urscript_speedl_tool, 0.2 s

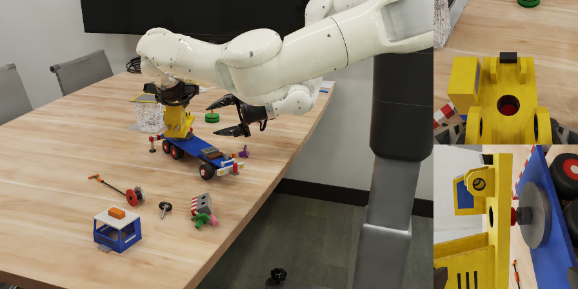R -14 413 1195, -97 26 3, 26 97 -1, 70. L -117 359 1170, 9 70 71, 99 0 -13, 41. Camera 529, 0 38 93, 100 1 0

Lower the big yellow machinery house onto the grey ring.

speedl(in_tool([0.000, 0.000, 0.000, 0.00, 0.00, 0.00]), a=5) # right
rq_move(56) # right
speedl(in_tool([-0.007, 0.002, 0.005, 0.00, 0.00, 0.00]), a=5) # left
rq_move(177) # left
